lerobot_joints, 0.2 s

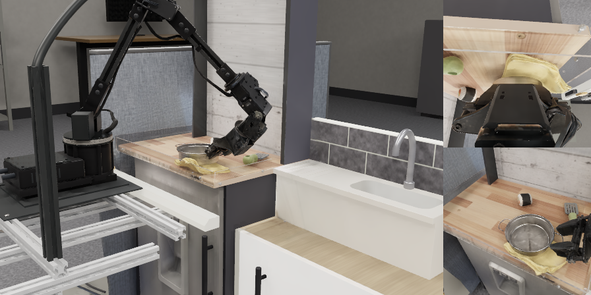R joints -39 29 18 36 80 28, 251 -90 39, -5 75 -66, -100 -8 -1, 36. Camera -426 -921 322, 62 75 -25, 77 -64 1
{"j1.pos": -38.8, "j2.pos": 28.8, "j3.pos": 18.0, "j4.pos": 35.5, "j5.pos": 80.5, "j6.pos": 28.1, "grip.pos": 70}

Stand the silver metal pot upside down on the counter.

{"j1.pos": -36.1, "j2.pos": 20.6, "j3.pos": 19.2, "j4.pos": 32.6, "j5.pos": 80.4, "j6.pos": 30.9, "grip.pos": 0}
